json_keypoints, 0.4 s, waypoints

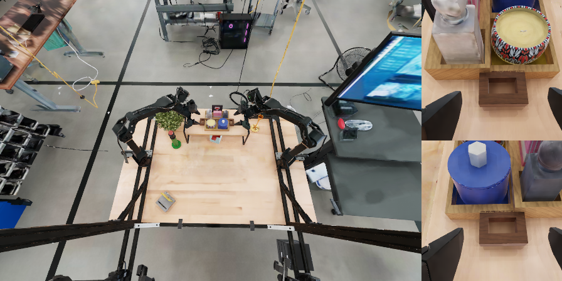R 231 -133 199, 1 71 -71, 100 -2 0, 66. L 233 97 198, -1 -71 -71, -100 0 1, 65. Camera -302 11 1037, 42 1 -91, 1 -100 0
{"right": {"points": [229.5, -218.1, 283.4, 187.7, -132.6, 198.6, 273.5, -133.9, 198.4]}, "left": {"points": [233.5, 181.7, 283.0, 190.2, 97.1, 198.4, 275.2, 96.7, 197.9]}}

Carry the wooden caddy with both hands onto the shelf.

{"right": {"points": [230.1, -222.8, 291.5, 188.0, -137.4, 206.6, 274.4, -138.5, 206.6]}, "left": {"points": [232.3, 185.6, 289.9, 188.5, 101.1, 205.1, 274.8, 100.4, 205.0]}}
